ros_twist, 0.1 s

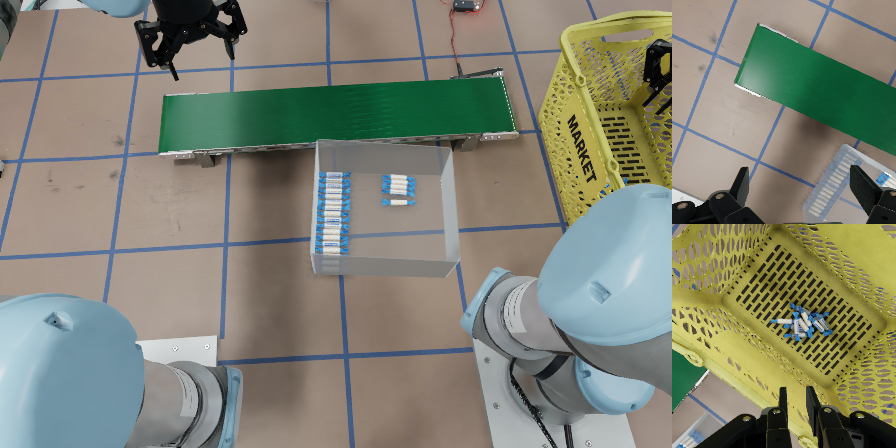R 397 -524 294, 0 1 -100, -76 -65 -1, 21. L 477 199 342, -1 5 -100, 43 -90 -5, 89. Camera -38 20 897, 39 -2 -92, -6 -100 -1

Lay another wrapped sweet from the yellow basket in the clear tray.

right_twist: {linear: {x: 0.029, y: -0.032, z: -0.095}, angular: {x: 0.00, y: 0.00, z: -0.56}}
right_gripper: {position: 0.021}
left_twist: {linear: {x: 0.000, y: 0.000, z: 0.000}, angular: {x: 0.00, y: 0.00, z: 0.00}}
left_gripper: {position: 0.089}
